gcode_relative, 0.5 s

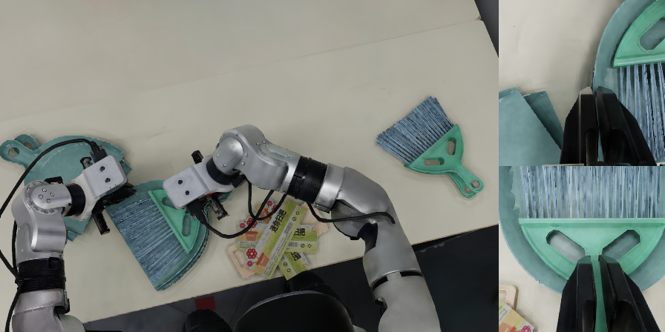R 278 98 72, -24 61 -75, 93 36 -1, 7. L 331 189 65, 15 -65 -75, -97 -24 1, 3. Camera 88 38 937, 26 -6 -96, -23 -97 0

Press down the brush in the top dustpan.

T1 G91 G1 X0.6 Y-0.3 Z-1.7 A0.0 B0.0 C0.0 S6.7
T2 G91 G1 X0.0 Y0.0 Z0.0 A0.0 B0.0 C0.0 S0.0
